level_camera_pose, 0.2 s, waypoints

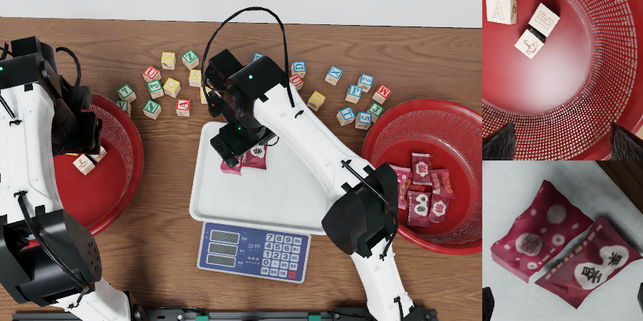R 44 778 321, 0 100 -2, 79 1 61, 95. L -276 728 291, 0 100 -1, 100 0 1, 62. Camera 913, 4 94 35, 100 -4 0
R511695330500600498579501561095 L431682323500600499600500501062

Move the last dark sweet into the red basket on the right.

R515693330501600500544500590096 L431682323500600500600500501062
